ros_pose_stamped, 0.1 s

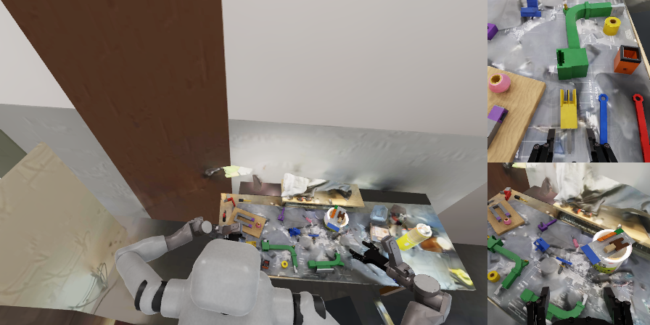R 268 -530 255, 70 44 -57, 53 -85 0, 70. L 330 -25 32, 2 -76 -65, -100 -2 -1, 38. Camera -102 -39 1193, 65 4 -76, 8 -100 2
right_pose: {position: {x: 0.2683, y: -0.5305, z: 0.2555}, orientation: {x: -0.850, y: -0.246, z: -0.448, w: 0.127}}
right_gripper: {position: 0.0702}
left_pose: {position: {x: 0.3302, y: -0.0247, z: 0.0318}, orientation: {x: 0.645, y: -0.638, z: 0.303, w: 0.291}}
left_gripper: {position: 0.0381}

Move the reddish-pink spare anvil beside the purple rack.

left_pose: {position: {x: 0.3319, y: -0.0173, z: 0.0402}, orientation: {x: 0.645, y: -0.638, z: 0.305, w: 0.290}}
left_gripper: {position: 0.0391}
